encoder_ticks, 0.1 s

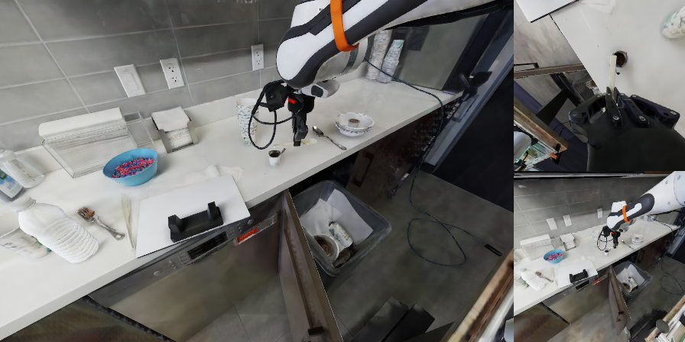R joints 45 25 -41 -103 18 125 117, 643 90 114, 4 -3 -100, 86 -50 5, 12. Camera 245 466 451, 67 -37 -65, -52 -85 -5
2559,2332,1581,872,2251,3465,3379,12

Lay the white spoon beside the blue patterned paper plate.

2459,2309,1594,860,2242,3471,3059,0
